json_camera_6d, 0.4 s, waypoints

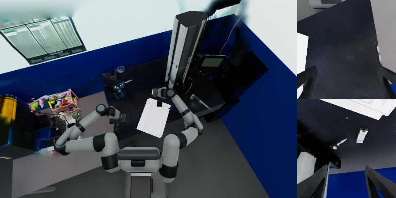R 90 -51 1299, 1 -4 100, -100 -3 1, 53. L -212 177 1188, 3 48 88, -100 0 4, 89. Camera 1268, -1 -46 -89
{"right": {"position": [0.090, -0.051, 1.299], "rotation": [-0.026, 0.999, 0.037, -1.000, -0.027, 0.010], "gripper": 0.053}, "left": {"position": [-0.212, 0.177, 1.188], "rotation": [-0.013, 0.876, -0.481, -0.999, 0.004, 0.036], "gripper": 0.089}}

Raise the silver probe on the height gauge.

{"right": {"position": [0.180, -0.054, 1.207], "rotation": [0.035, 0.994, 0.107, -0.999, 0.035, 0.005], "gripper": 0.056}, "left": {"position": [-0.210, 0.179, 1.187], "rotation": [-0.013, 0.876, -0.482, -0.999, 0.004, 0.035], "gripper": 0.089}}
